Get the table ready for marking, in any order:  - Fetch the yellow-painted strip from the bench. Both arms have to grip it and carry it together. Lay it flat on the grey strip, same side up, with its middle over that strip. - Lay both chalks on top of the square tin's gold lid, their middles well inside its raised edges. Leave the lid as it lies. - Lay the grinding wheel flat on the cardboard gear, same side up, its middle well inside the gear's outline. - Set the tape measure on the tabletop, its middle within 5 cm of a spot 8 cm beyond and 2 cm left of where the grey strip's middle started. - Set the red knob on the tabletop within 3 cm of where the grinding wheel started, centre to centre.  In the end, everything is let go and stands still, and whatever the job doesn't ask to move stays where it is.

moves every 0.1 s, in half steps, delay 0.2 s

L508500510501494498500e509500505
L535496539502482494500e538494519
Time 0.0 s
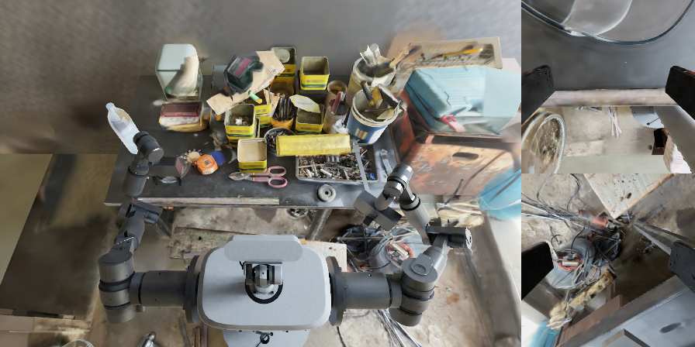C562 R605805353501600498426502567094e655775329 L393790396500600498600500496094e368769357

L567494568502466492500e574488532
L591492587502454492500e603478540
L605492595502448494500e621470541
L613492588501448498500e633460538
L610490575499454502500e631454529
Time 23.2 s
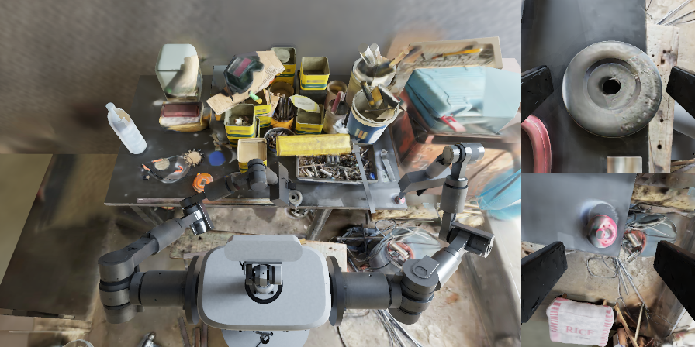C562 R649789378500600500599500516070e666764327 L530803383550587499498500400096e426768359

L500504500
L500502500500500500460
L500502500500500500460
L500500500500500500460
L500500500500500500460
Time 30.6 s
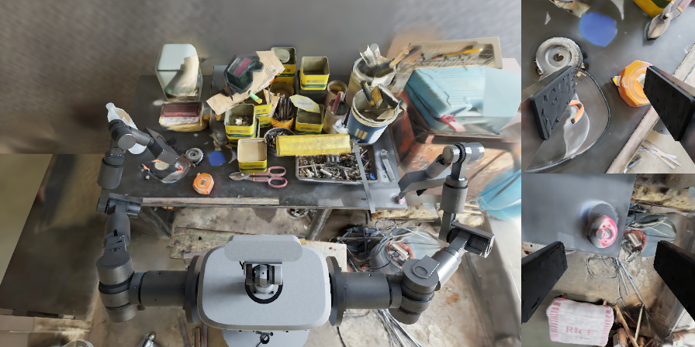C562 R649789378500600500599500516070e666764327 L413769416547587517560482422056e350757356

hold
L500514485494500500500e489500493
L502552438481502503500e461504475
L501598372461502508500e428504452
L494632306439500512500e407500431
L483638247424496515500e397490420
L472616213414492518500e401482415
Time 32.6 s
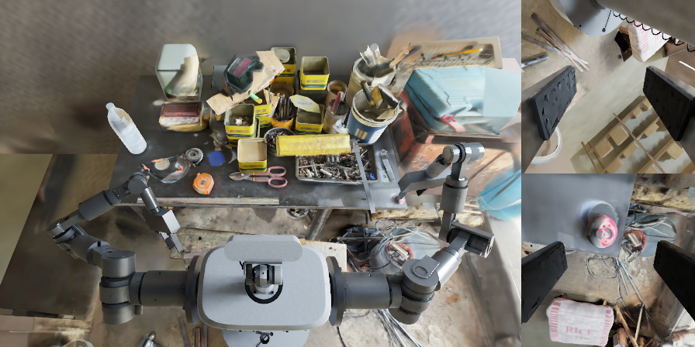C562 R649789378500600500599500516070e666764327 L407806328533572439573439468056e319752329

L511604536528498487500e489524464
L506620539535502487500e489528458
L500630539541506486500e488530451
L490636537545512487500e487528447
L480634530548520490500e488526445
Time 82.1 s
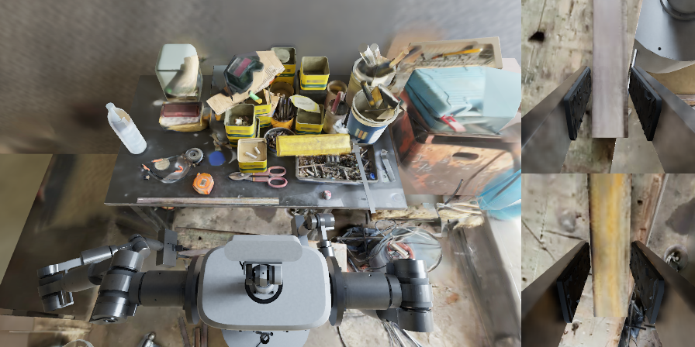C562 R531878351482598499492500600031e568811279 L399878340547588503508500400031e311765295

R479486494 L475484508
R479486492502504501490 L475484510499504502490
R477486492 L477484508e491480502
R477486492500504500490e508502508 L477484508502504501490e492480500
R481488495e515504512 L480486505
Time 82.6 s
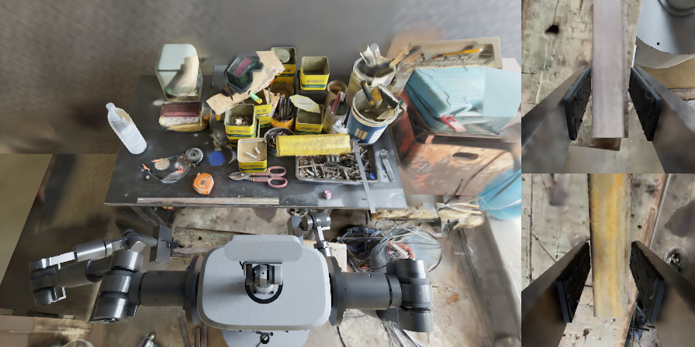C562 R525874349481598500495499600031e567811279 L392874343547588502504500400031e307755299

R458466487499506502490 L456460517499506502490
R433442473499512502490 L430432529499512502490
R428422483499508502490 L427416526499508502490
R435412495e467486539 L437412512
R445404504e477486556 L445406504
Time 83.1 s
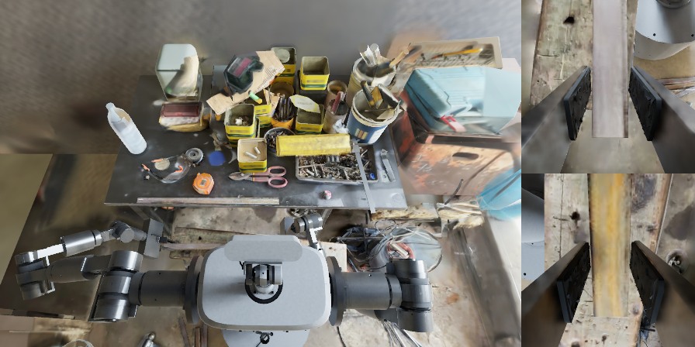C562 R512863345480598500501500600031e561809281 L380861346547588498498499400031e303740302

R455402506 L452402502
R457400507 L454402502
R457400505e464472563 L454402502
R459398507e472470573 L457400507
R461398512 L458400509
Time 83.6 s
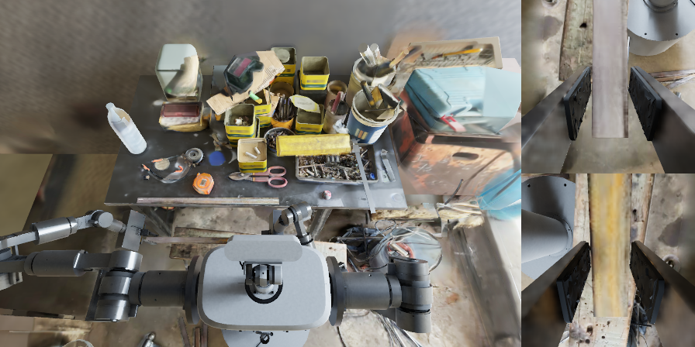C562 R501840345480598500501500600031e552803292 L369838347546589498498499400031e300713304

R471400530 L472400528
R482402543 L484402545
R500412562e507450614 L502414563
R515422576 L514424572
R519426582 L520430578
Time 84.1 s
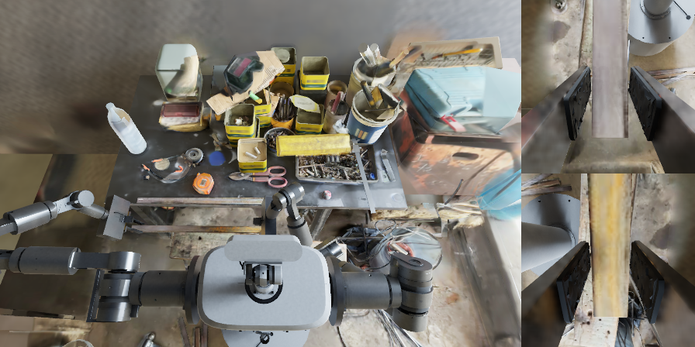C562 R494814352480598500502500600031e545792313 L362813354546589498497499400031e301694302

R518428579 L522432579
R513452558e526458573 L515454558
R507476535e533476554 L511476536e504538522
R507486527 L507486527e505516520
R505488526 L507484529
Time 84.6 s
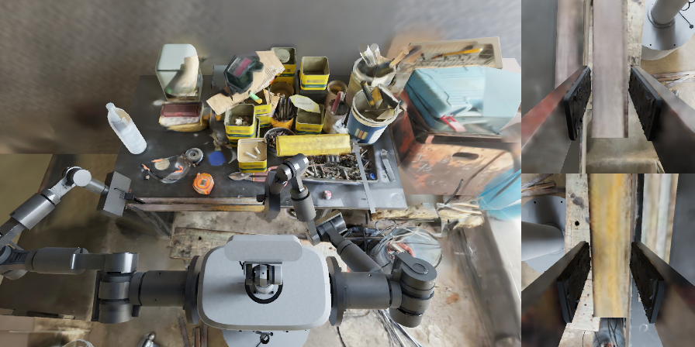C562 R498799369481598500502500600031e548780334 L366798371546589498498499400031e300714303

R504492518 L505490518
R501500519e522492525 L503498519
R501506525e528492526 L502506523
R504506522 L503506519
R502510515 L502512517
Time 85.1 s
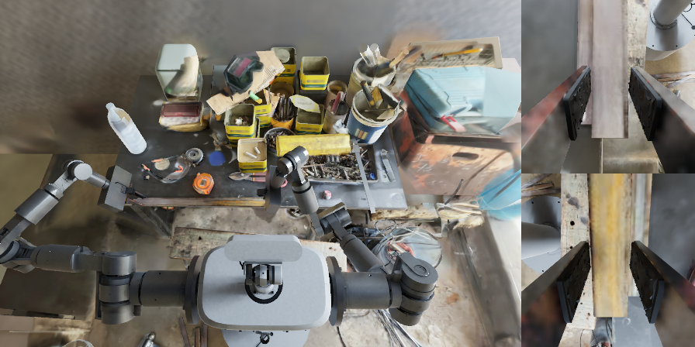C562 R499797375480598500502500600031e552777340 L366796377546589498498499400031e301719307

R500518516 L501518519
R500514515e520500512 L500514515
R500518506e522504510 L500518506
R501524504 L499524502
R501520502 L499520502
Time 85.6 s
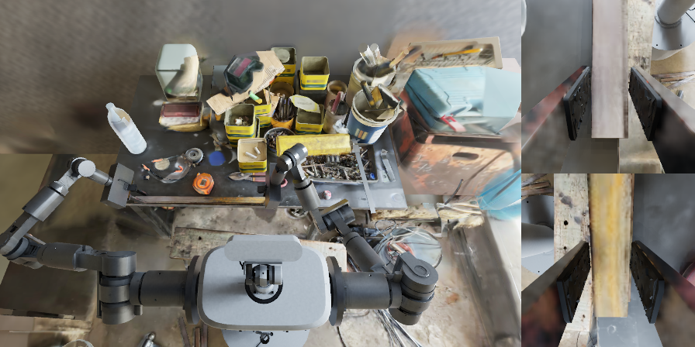C562 R499801379480598500502500600031e555776343 L366799381546589498498499400031e302724310

R502514501 L500514500
R500512500 L500512500
R500508500502500501521 L500508500500500500521
R500502500502500501521e509500505 L500502500500500500521e498490499
R500500500500500500514e508496508 L500500500500500500515e498490499
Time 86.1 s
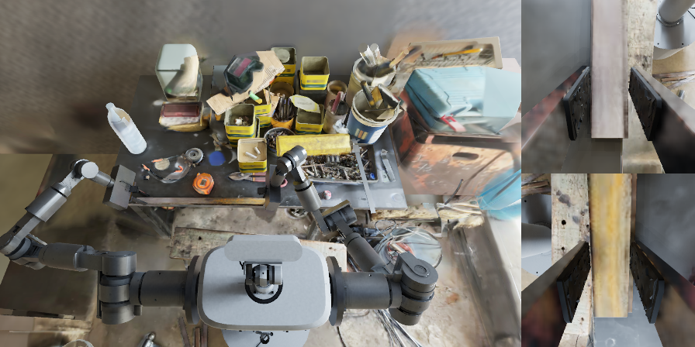C562 R499805379480598500501500600036e558778343 L366803381546589498498499400036e303726311

hold
hold
hold
R500484500500500500506 L500482500500500500506
R500466500500500500506 L500466500500500500506
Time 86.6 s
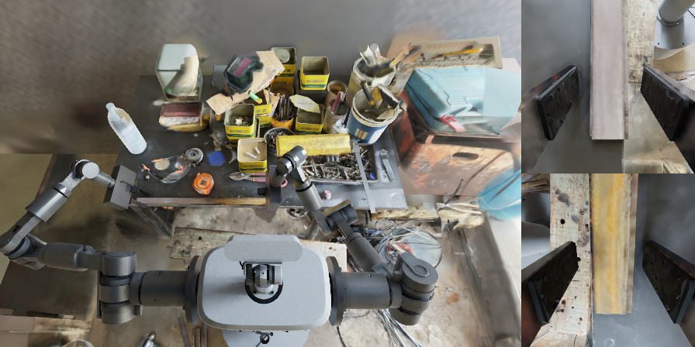C562 R499805379480598501501499600051e559778344 L367804381546589498498499400051e303725311

R500444500500500500511 L500444500500500500511
R500430500500500500509 L500430500500500500509
R499434502500500500507 L499434502502500501507
R498444499500500500505 L499444502502500501505
R498470499 L500470500
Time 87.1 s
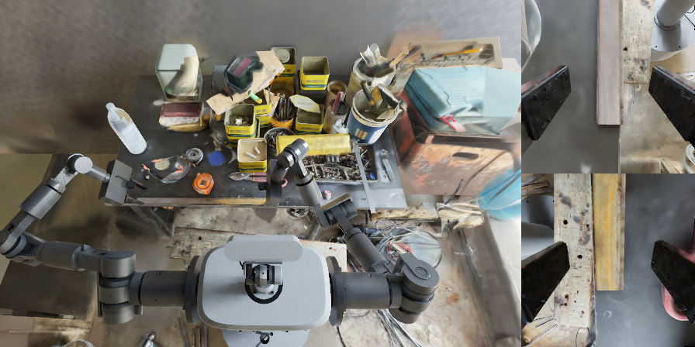C562 R499792380480598501501499600068e557772348 L367790382546589499498499400068e302721311

R500490500e506490510 L500492500
Re509496506
hold
hold
hold
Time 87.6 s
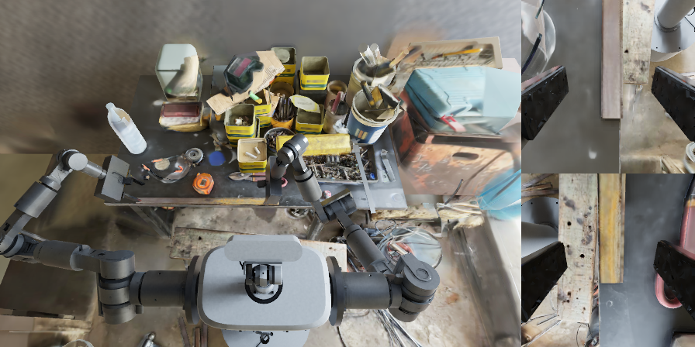C562 R499788379480598501501499600070e555768350 L366786383546589500498500400070e302719311

hold
hold
hold
hold
hold
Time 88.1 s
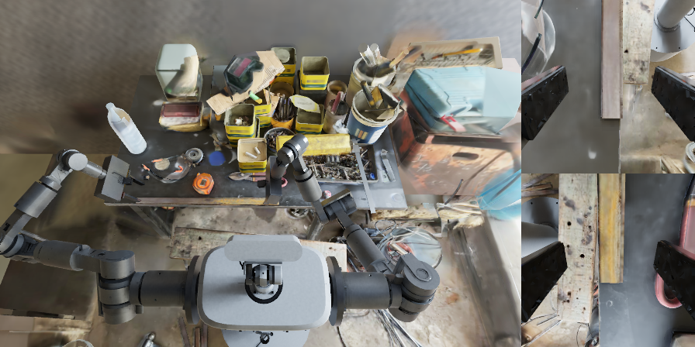C562 R499788379480598501501499600070e556767350 L366786383546589499498500400070e302719311

hold
hold
hold
hold
hold
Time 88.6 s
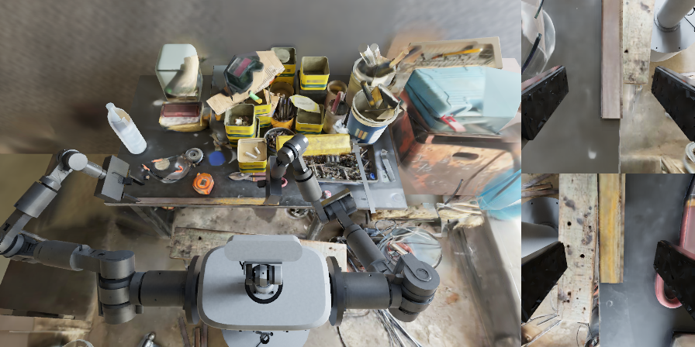C562 R499787379480598501501499600070e556767350 L366786383546589499498500400070e302719311

done
